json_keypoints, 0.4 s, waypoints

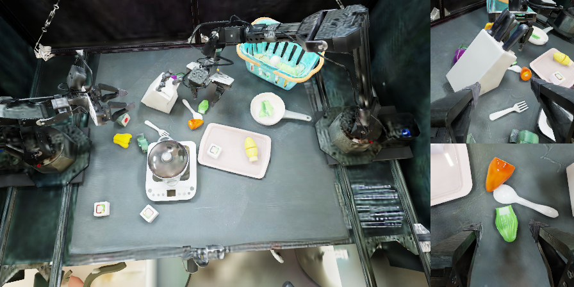R 155 -9 42, -46 28 -85, 54 84 -1, 58. L 115 216 144, 36 -87 -34, -83 -47 31, 62. Camera -300 -20 808, 36 -2 -93, -7 -100 -1
{"right": {"points": [209.4, -42.3, 143.5, 133.9, -42.2, 42.4, 175.7, 23.7, 41.4]}, "left": {"points": [71.8, 319.6, 184.8, 81.4, 196.3, 156.7, 149.6, 234.9, 131.1]}}

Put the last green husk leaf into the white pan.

{"right": {"points": [205.0, -45.8, 132.4, 129.0, -46.9, 31.5, 171.1, 20.3, 30.2]}, "left": {"points": [71.9, 319.5, 185.0, 81.5, 196.1, 156.9, 149.7, 234.7, 131.5]}}
